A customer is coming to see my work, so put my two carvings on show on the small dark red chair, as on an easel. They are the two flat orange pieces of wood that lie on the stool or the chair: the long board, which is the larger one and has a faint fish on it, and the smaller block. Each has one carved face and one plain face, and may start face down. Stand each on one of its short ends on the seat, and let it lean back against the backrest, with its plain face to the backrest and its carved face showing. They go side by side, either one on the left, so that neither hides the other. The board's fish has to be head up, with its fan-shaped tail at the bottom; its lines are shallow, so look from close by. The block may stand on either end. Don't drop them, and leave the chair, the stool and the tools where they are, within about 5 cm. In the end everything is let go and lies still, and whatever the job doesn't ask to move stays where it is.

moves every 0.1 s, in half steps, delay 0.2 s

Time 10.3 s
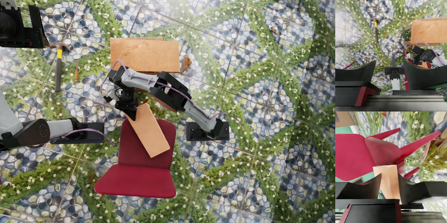C580 R484727267487566426512575565047 L412643319498588547600501503087

R493422480503500503460
R483406472499502508460
R478394463496504509460
R476384456493508508490
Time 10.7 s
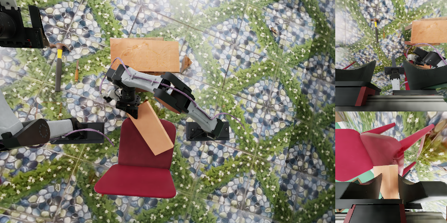C580 R486721268493574433512567573044 L412643319498588547600501503087

R474380451491510507460
R472376446491510507461
R467370442492510510463
R462364438493510512466
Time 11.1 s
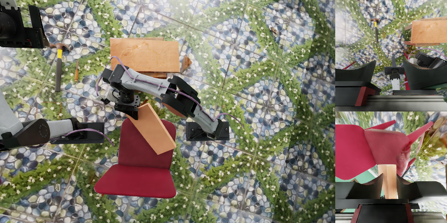C580 R487709265496578437512563577035 L412643319498588547600501503087

R461360435492512514468
R462356433490512513471
R464354428489514513473
R466386439486514514476
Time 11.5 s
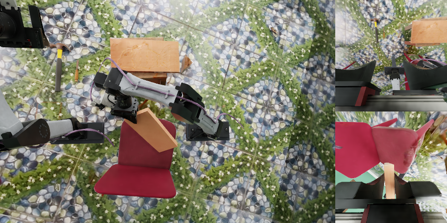C580 R486695259498583444511556582025 L412643319498588547600501503087

R473410444476516512477
R479428449470516510477
R482432448467516508490
R480432447465516508490
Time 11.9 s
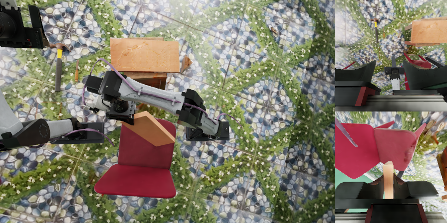C580 R484689258496587451508549587024 L412643319498588547600501503087

R481432445464516510490
R478440446465514512490
R482450448466512510490
R482456452466508510490
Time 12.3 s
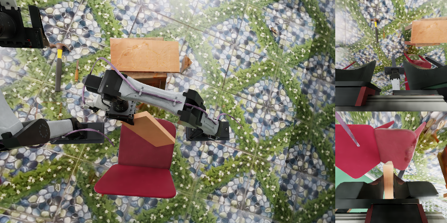C580 R483686258495587451512549586024 L412643319498588547600501503087

R483464457468506509490
R487472461473502509490
R489478468476502508490
R491482473480500507490
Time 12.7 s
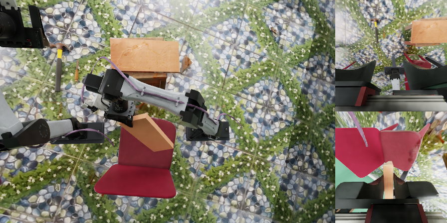C580 R482683255492584446513554583024 L412643319498588547600501503087

R493486480483500504490
R495490485488500504490
R495494490492500503490
R498498495
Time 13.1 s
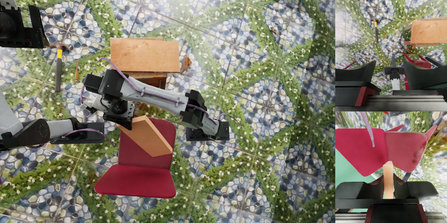C580 R482681253490580441513560579024 L412643319498588547600501503087

hold
hold
hold
R501504503
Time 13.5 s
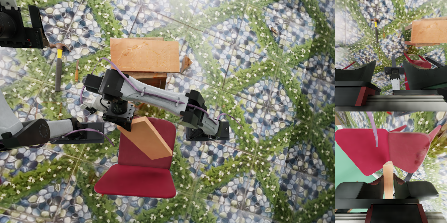C580 R481680252489579439513562578024 L412643319498588547600501503087

R502504501
R502504501
R502504501
R502504501
R502504501
R511482477514500503490
R522460450528502511490
R533442433538504513490
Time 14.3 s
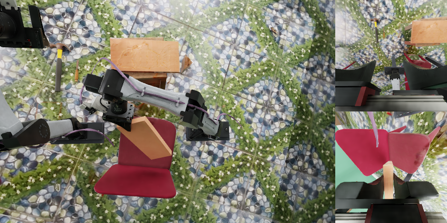C580 R481680251488579440511561579024 L412643319498588547600501503087

R540434430542510512490
R540452441543516510490
R538474453545520507490
R521496478534520501490
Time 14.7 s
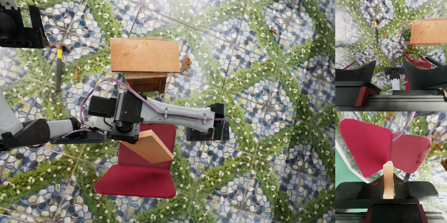C580 R487668236478587455500546589024 L412643319498588547600501503087

R521502480537522504490
R518502475541522512490
R531496460547520516490
R535490456548520521490
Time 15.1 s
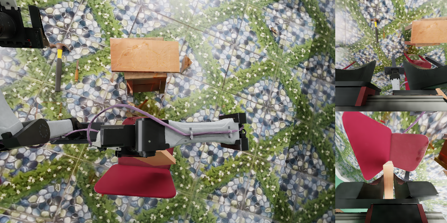C580 R493666228472592471501530595024 L412643319498588547600501503087

R528498462551522524490
R521508468552526527490
R516516476551528529490
R508516486547528529490
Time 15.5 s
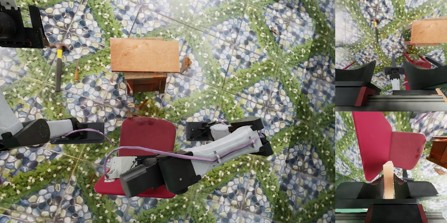C580 R503664213463592489498511599024 L412643319498588547600501503087

R498510495542528529490
R482502512530524527490
R481502516528522526490
R483506517527518524490
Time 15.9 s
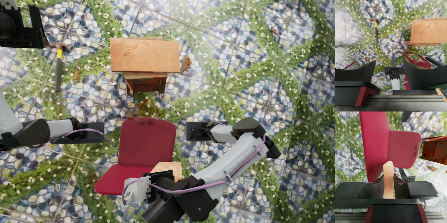C580 R509667206455589504502497600024 L412643319498588547600501503087

R484504507527514524490
R484502509524514522490
R481502510524514522490
R480504512524512520490
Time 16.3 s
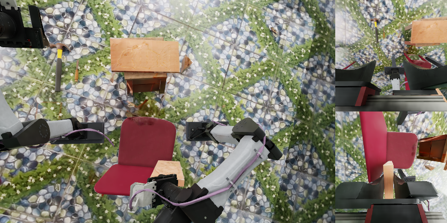C580 R511668204451587511505491599024 L412643319498588547600501503087

R480504512524512520490
R480506512525512518490
R478508517524510516490
R475508520523510513490
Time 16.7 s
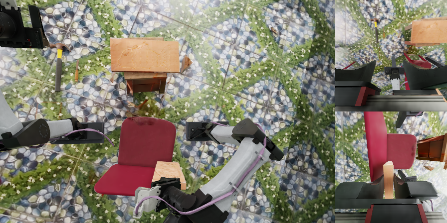C580 R513668202447584514507488599024 L412643319498588547600501503087

R472508521523508513490
R471508519521508512490
R471508519522506511490
R473508519522506511490
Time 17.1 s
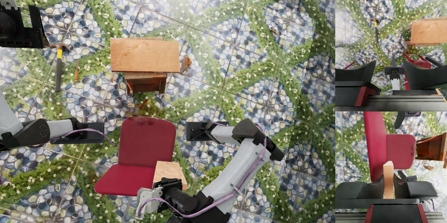C580 R513668202446583515509488599024 L412643319498588547600501503087

R476504518519506512490
R478496517515504512490
R483492515509504510490
R487494510506502507490
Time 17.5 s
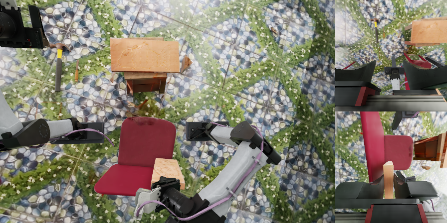C580 R511670203445581521511482598024 L412643319498588547600501503087

R491496505
R495498502
hold
hold
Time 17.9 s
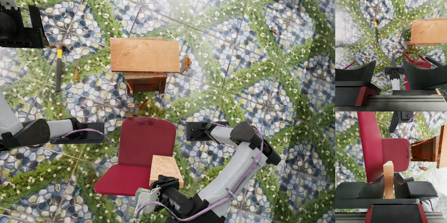C580 R510669204443579524512479597024 L412643319498588547600501503087

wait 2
R494510487502500501490
R491518479
R489522474504502501490
R495520479
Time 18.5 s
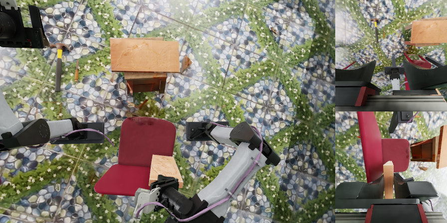C580 R509671203444579525512478597024 L412643319498588547600501503087

R497514486
R499512491
R504516500
R507518498503500499490
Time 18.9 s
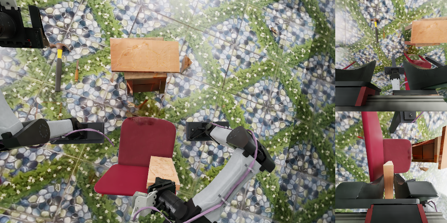C580 R507674201443578526513478597024 L412643319498588547600501503087

R507520494505500498490
R508522490507500498490
R506522491507500498490
R504522495506502496490
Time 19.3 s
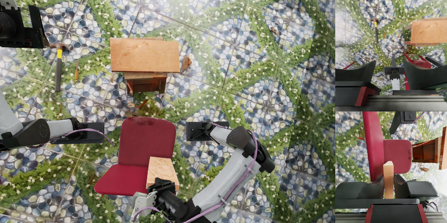C580 R508674200442577526512477597024 L412643319498588547600501503087

R503522497504502495490
R503522497504502495490
R505522498502502494490
R505522498502502494490
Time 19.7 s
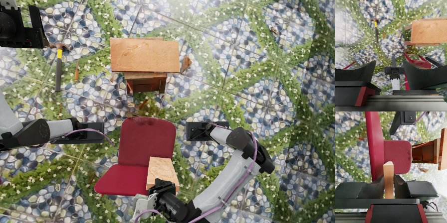C580 R507674200441576527513476596024 L412643319498588547600501503087

R507522498502502494490
R507522498502502494490
R507520498502502494490
R510520497501500492490
R510520497501500492490
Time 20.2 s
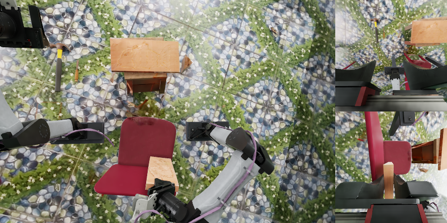C580 R507674200440575528514476596024 L412643319498588547600501503087

R512518498501498492490
R512518498501498492490
R512518498501498492514
R513518501501498492513
R512516503501498492516
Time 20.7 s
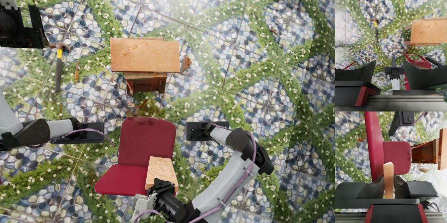C580 R507675200440575528514475596024 L412643319498588547600501503087

R513508501497498492506
R511508500497498492500
R511508500496498494500
R512498498497498492500
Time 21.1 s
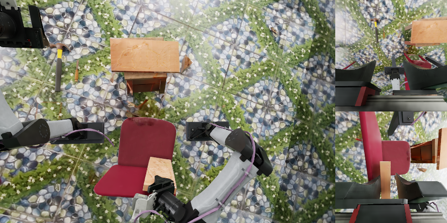C580 R507676200441575530514473595039 L412643319498588547600501503087

R511488494497498492500
R507470488494498493500
R502454477491498496500
R499438470487498501500
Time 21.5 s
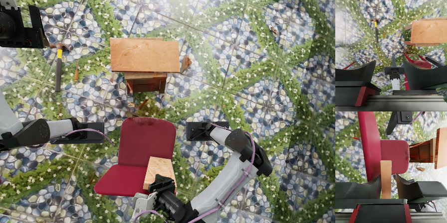C580 R508676202444576533513469594040 L412643319498588547600501503087

R497424469485498505500
R496440477487500506500
R496458483487500506500
R500474489490500503500
